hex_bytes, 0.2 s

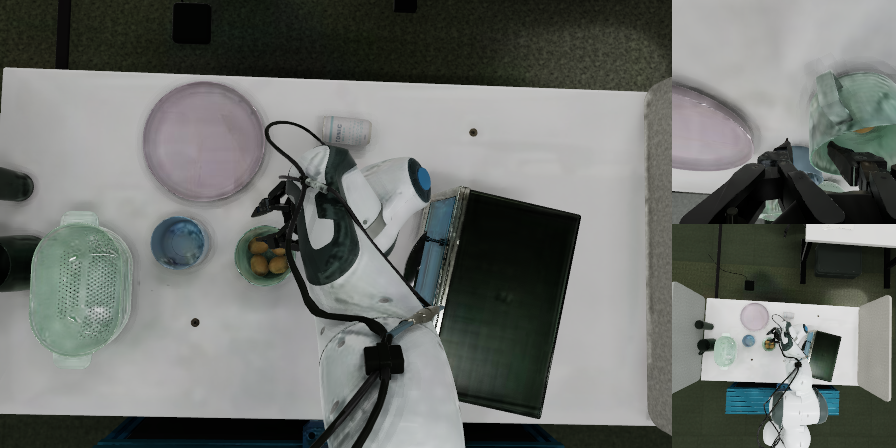R -138 863 29, -69 71 -17, 23 0 -97, 41. Camera 935, 3 100 4, 100 -3 0

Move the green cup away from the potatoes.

80F7F180E800800800FA6
